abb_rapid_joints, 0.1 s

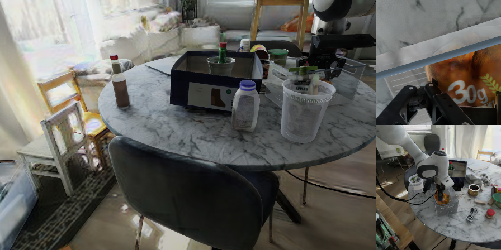R joints -27 20 -4 -131 3 150 23, 449 -269 49, -3 1 -100, 83 56 -2, 58. Camera 284 565 358, 57 -65 -51, -76 -64 -3
MoveAbsJ [-26.5,19.7,-4.0,-131.1,2.9,150.3,22.7], vmax, fine, tool0;
g_MoveTo 57.9;

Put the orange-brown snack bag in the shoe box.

MoveAbsJ [-26.6,19.8,-3.6,-131.9,3.8,153.0,22.5], vmax, fine, tool0;
g_MoveTo 17.1;
